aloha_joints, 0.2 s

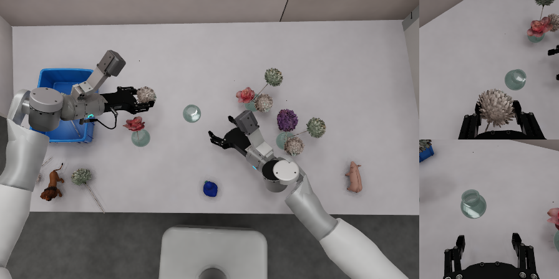R joints 32 31 -53 -89 51 25 -3, 548 -61 70, 68 56 -47, 60 -80 -9, 72. L joints -68 44 68 -57 -53 36 -46, 617 154 153, 36 -65 -67, -77 -61 18, 47. Camera 295 -15 895, 25 -1 -97, -4 -100 0
[-1.180, 0.773, 1.183, -0.992, -0.926, 0.621, -0.810, 0.64, 0.562, 0.544, -0.926, -1.554, 0.884, 0.440, -0.053, 0.99]

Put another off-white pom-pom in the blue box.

[-1.191, 0.806, 1.193, -1.003, -0.913, 0.646, -0.814, 0.25, 0.535, 0.586, -0.872, -1.659, 0.954, 0.530, -0.138, 1.00]
